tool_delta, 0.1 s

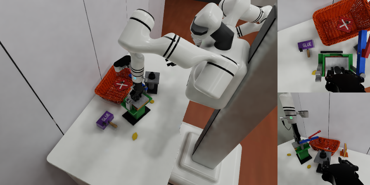R 178 720 846, -90 42 -11, -12 0 99, 39. L -7 750 597, 0 100 0, 69 0 73, 35. Camera 912, 0 77 64, 100 0 0

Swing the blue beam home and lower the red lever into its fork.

R500500500500500500499 L500499495500500500501
